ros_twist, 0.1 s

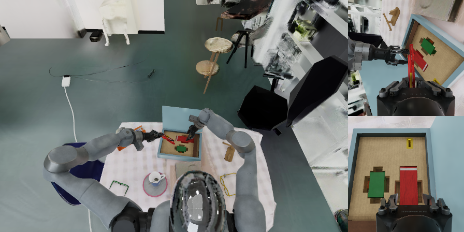R 650 -38 71, 4 37 -93, 99 -11 0, 58. L 555 141 227, 45 -68 -58, -25 53 -81, 14. Camera -114 61 1258, 63 0 -78, 2 -100 1

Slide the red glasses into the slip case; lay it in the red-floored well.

right_twist: {linear: {x: 0.000, y: 0.003, z: -0.001}, angular: {x: 0.00, y: 0.00, z: 0.00}}
right_gripper: {position: 0.058}
left_twist: {linear: {x: 0.000, y: 0.000, z: 0.000}, angular: {x: 0.00, y: 0.00, z: 0.00}}
left_gripper: {position: 0.000}
